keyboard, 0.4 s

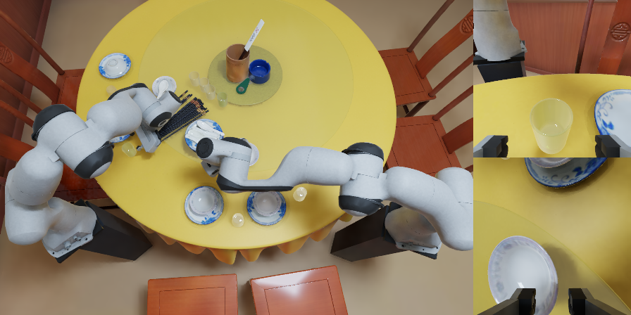R -26 1146 469, 31 92 23, -76 39 -52, 26. L -457 1183 579, -70 59 -40, -50 -1 87, 69. Camera 1264, -1 92 39, 100 1 0

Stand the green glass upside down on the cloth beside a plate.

R> f1 z3 L> a1
